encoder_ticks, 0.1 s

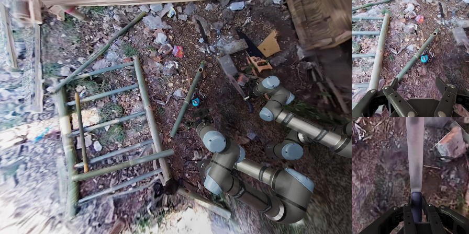R joints -56 -90 -113 -66 90 20, 458 -138 169, 0 -1 -100, 23 -97 1, 27. L joints -44 -53 -111 -86 69 41, 374 343 434, 48 -2 -88, 1 -100 3, 87. Camera 255 494 1256, 19 -5 -98, -26 -96 0
1412,1020,757,1296,3071,2277,27,1549,1444,785,1072,2837,2512,87

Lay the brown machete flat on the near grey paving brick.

1361,842,998,1229,3074,2242,0,1549,1444,785,1072,2837,2512,88
